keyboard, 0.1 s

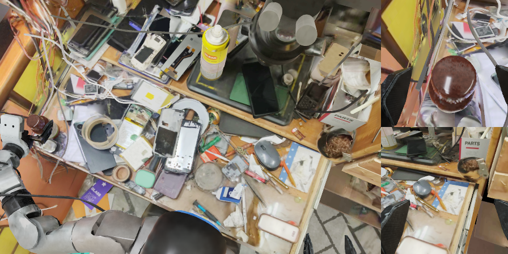R 313 779 -65, 4 26 96, 100 5 -6, 82. L -428 859 236, 14 53 83, 98 1 -17, 81. Camera 914, 0 97 25, 100 0 0

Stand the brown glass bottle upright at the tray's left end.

L> a1 r7 s6
